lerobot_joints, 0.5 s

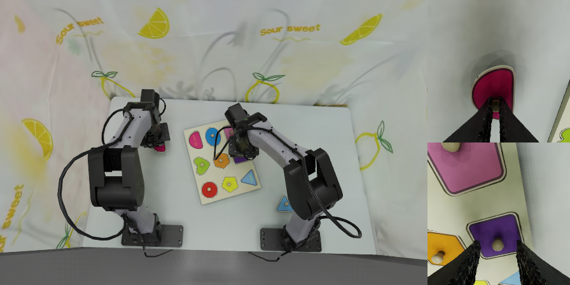R joints 30 108 72 -53 0 29, 292 -64 32, 1 0 -100, 0 -100 0, 41. L joints 2 104 68 -54 0 -14, 319 240 41, 1 -1 -100, 26 -97 1, 10. Camera -5 42 910, 36 -1 -93, 3 -100 2
{"right_j1.pos": 29.5, "right_j2.pos": 108.0, "right_j3.pos": 71.6, "right_j4.pos": -52.9, "right_j5.pos": -0.2, "right_j6.pos": 29.0, "right_grip.pos": 44, "left_j1.pos": 2.1, "left_j2.pos": 103.8, "left_j3.pos": 68.1, "left_j4.pos": -53.7, "left_j5.pos": 0.2, "left_j6.pos": -13.6, "left_grip.pos": 10}

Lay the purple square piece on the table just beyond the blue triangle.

{"right_j1.pos": 29.7, "right_j2.pos": 110.0, "right_j3.pos": 68.5, "right_j4.pos": -47.4, "right_j5.pos": -0.3, "right_j6.pos": 29.2, "right_grip.pos": 41, "left_j1.pos": 2.5, "left_j2.pos": 107.2, "left_j3.pos": 64.9, "left_j4.pos": -47.5, "left_j5.pos": -0.1, "left_j6.pos": -13.1, "left_grip.pos": 0}
